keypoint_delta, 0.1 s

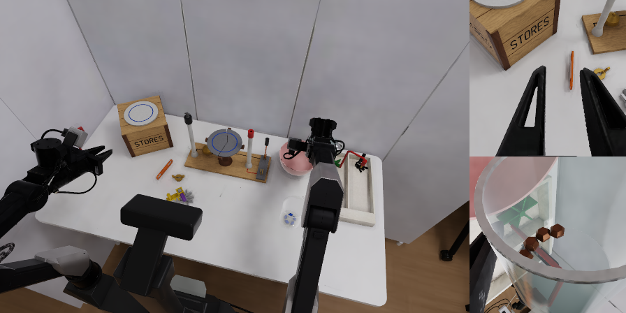R 307 829 648, 33 71 63, 18 -70 69, 84. L -381 688 526, 38 42 83, 91 -1 -41, 28. Camera 965, 0 81 59, 100 0 0

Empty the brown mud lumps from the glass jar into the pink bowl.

R485504502529465525505521471 L500500500504500498496501502
